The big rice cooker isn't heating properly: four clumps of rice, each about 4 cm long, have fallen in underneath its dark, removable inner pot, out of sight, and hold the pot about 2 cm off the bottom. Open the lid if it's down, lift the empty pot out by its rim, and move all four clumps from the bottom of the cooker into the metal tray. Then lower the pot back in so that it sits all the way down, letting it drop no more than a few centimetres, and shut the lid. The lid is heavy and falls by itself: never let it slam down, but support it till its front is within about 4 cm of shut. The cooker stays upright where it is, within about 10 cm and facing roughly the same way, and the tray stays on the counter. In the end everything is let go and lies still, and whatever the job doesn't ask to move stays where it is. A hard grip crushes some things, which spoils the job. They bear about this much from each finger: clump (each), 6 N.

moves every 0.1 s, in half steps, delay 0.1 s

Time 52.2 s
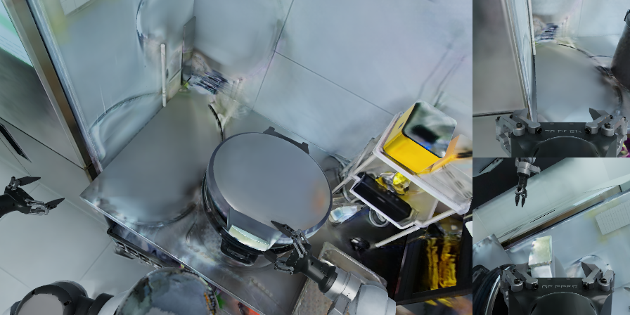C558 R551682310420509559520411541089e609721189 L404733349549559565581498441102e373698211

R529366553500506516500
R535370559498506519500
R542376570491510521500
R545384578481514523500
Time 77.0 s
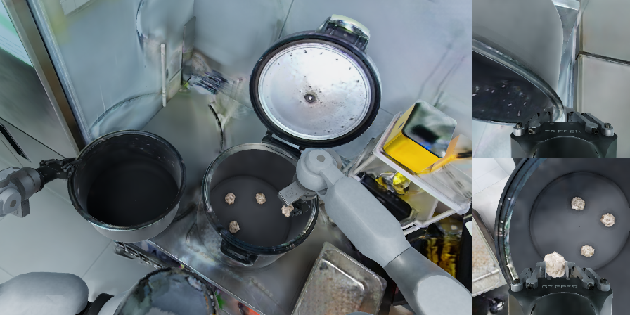C558 R586722337509600504448502585032e619633255 L411744379533561572406512532018e363641256

R590434447502532501500e506482406 L498504499
R602470438502534501500e508494404 L498504499
R612490436501532498500 L498504499
R605528434500530500500 L498504499
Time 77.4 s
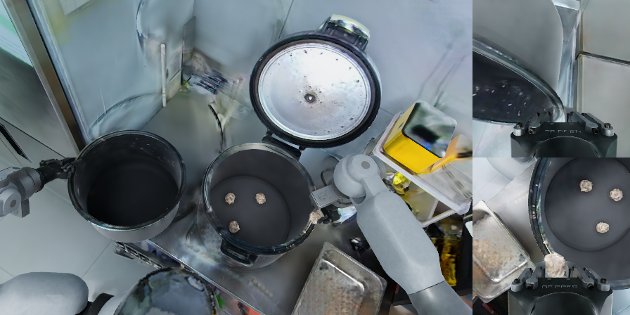C558 R606714325510599503468501595032e622634238 L411744379533561572406512532018e363641256

R596550438500528502500e522540427 L498504499
R578580438499524502500e516540439 L498504499
R566596443500522500500 L498504499
R553614446498520500500 L498504499
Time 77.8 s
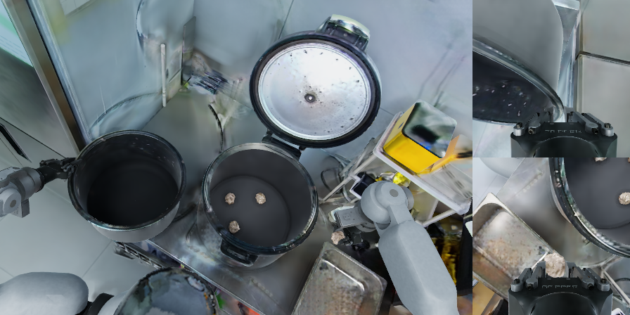C558 R623728314511599502484500599032e627643225 L411744379533561572406512532018e363641256

R546620450499520502500e514550464 L498504499
R543624448499520502500e507536468 L498504499
R549622445498520500500 L498504499
R545624448498518500500 L498504499
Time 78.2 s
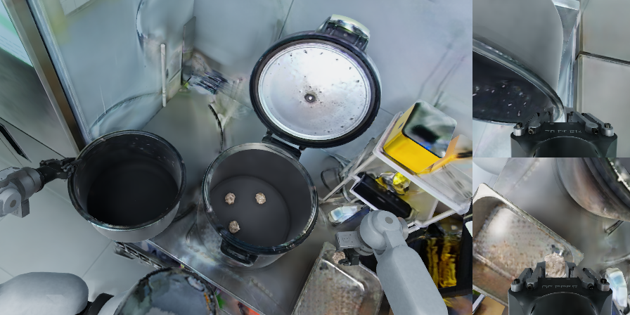C558 R633752304511599500498500600032e630653219 L411744379533561572406512532018e363641256

R543622455500516502500e506524492 L498504499
R544622461500512502500e507520502 L498504499
R547622458496510499500 L498504499
R535618467496506501500 L498504499
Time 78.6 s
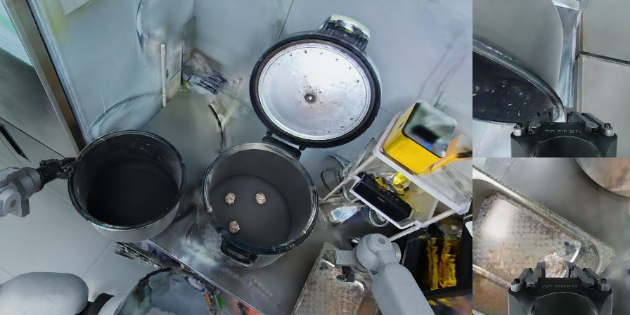C558 R642775297511599500506499600032e631662216 L411744379533561572406512532018e363641256

R529608476 L498504499
R522580489 L498504499
R514564490 L498504499
R505538497e491598471 L498504499
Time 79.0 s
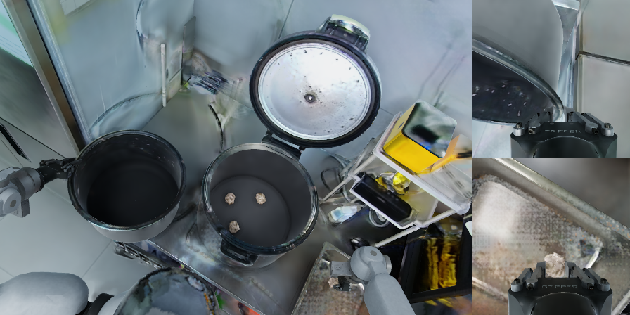C558 R647792293511599498506501600032e633679214 L411744379533561572406512532018e363641256

R497522505e493548489 L498504499
R505504503 L498504499
R503504497 L498504499
R503502497 L498504499
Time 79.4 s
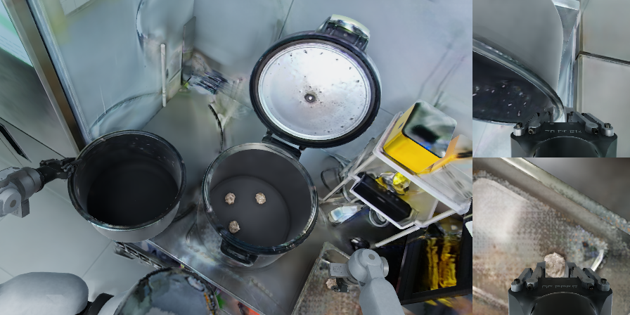C558 R646795294510600499507500600032e632689211 L411744379533561572406512532018e363641256

R503502497 L498504499
R503502497 L498504499
R503502497 L498504499
L498504499
L498504499
L498504499
L498504499
L498504499
L498504499
L498504499
R500500500500500500518 L498504499
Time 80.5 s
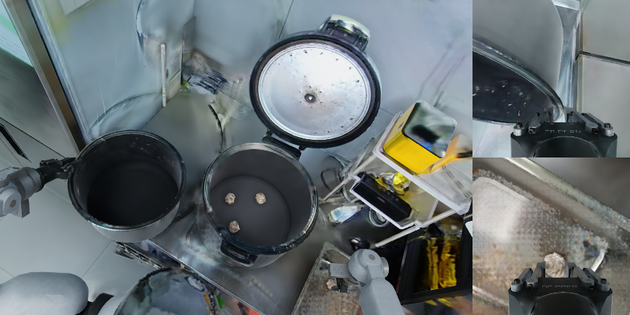C558 R647795294510600499507500600032e632688211 L411744379533561572406512532018e363641256

R500500500500500500518 L498504499
R500500500500500500514 L498504499
L498504499
L498504499
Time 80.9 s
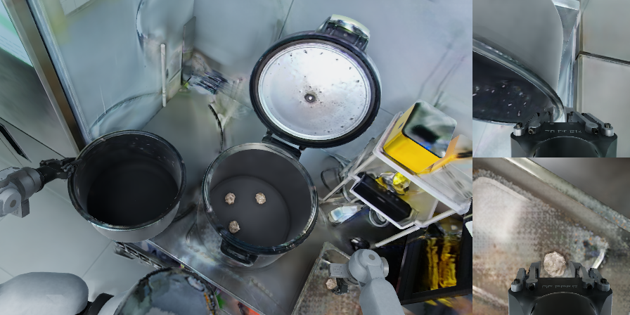C558 R647795294510600499507500600049e632688212 L411744379533561572406512532018e363641256

L498504499
L498504499
R498490500 L498504499
R496480501 L498504499
R488450509 L498504499
R477428514 L498504499
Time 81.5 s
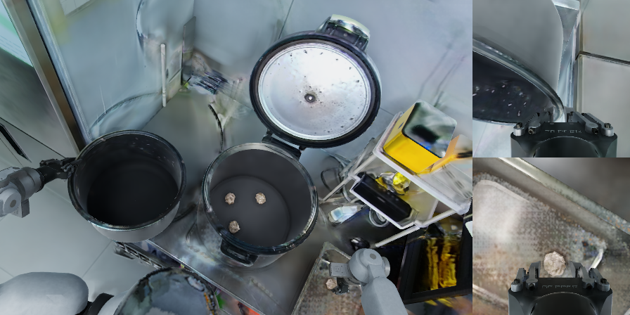C558 R645791294508600499508500600050e633680213 L411744379533561572406512532018e363641256

R466402522499496496505 L498504499
R450390533500496498505 L498504499
R444378542500494500505 L498504499
R444372548502492501500e484412528 L498504499
